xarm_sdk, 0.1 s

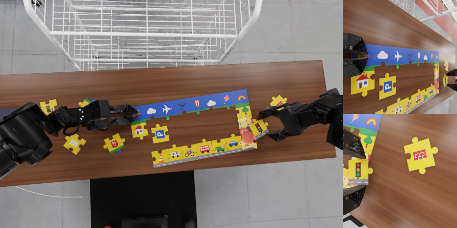R 343 -425 84, -8 22 -97, -91 -41 -2, 52. L 411 4 59, 8 -77 -63, -99 -10 -1, 6. Camera 301 -30 929, 12 -10 -99, -7 -99 9
right.set_servo_cartesian([342.9, -424.9, 84.1, -178.8, 13.4, -65.2])
right.set_gripper_position(451)
left.set_servo_cartesian([410.7, 4.3, 58.6, -179.3, -51.0, -84.7])
left.set_gripper_position(49)

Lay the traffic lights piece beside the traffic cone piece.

right.set_servo_cartesian([329.3, -356.9, 89.0, -178.6, 13.8, -67.6])
right.set_gripper_position(358)
left.set_servo_cartesian([408.3, 7.6, 53.5, -180.1, -50.2, -84.0])
left.set_gripper_position(43)
